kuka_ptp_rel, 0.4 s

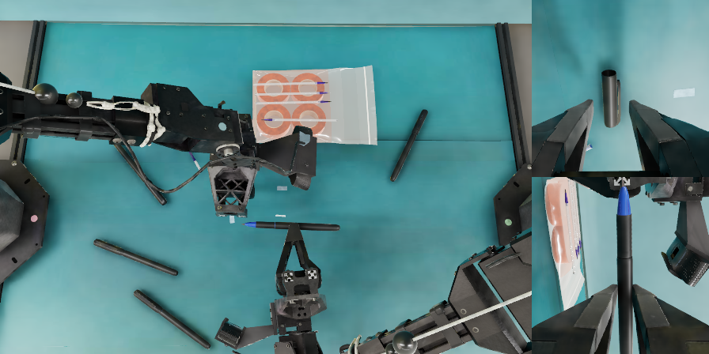R joints 31 46 -2 -73 106 45, -32 -30 105, 99 11 1, -1 1 100, 9. L joints 10 20 13 0 55 13, 69 54 36, 1 -3 -100, -100 4 -1, 24. Camera -167 7 801, 30 0 -95, 1 -100 0

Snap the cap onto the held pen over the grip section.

R: GRIP(0.0)
L: PTP_REL {A1 0.10, A2 -0.09, A3 0.05, A4 -0.16, A5 0.01, A6 -0.09}
L: GRIP(26.2)
